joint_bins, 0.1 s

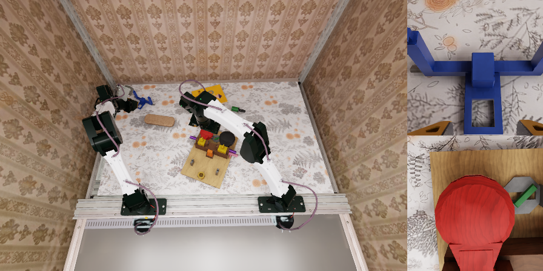R joints 48 135 135 -86 12 70, 339 21 133, 20 -9 -98, -39 -92 1, 83. L joints 22 130 97 -18 36 36, 554 424 78, 68 -35 -64, -45 -89 0, 35. Camera -169 16 958, 49 2 -87, -1 -100 -3

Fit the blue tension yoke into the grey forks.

128 128 128 128 128 128 230 125 135 134 130 126 126 94
